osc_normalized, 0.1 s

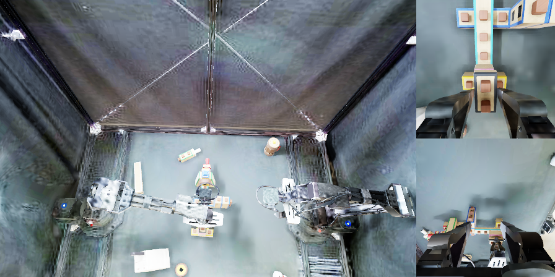R -2 -258 268, -1 32 -95, -100 -1 0, 47. L -50 11 108, 1 -1 -100, -3 -100 1, 30. Camera -220 6 1246, 44 0 -90, 3 -100 2

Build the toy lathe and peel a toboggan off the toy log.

[0.002, 0.000, -0.001, -0.004, -0.003, 0.000, -0.57, 0.001, 0.019, 0.002, 0.018, -0.004, 0.007, 1.00]
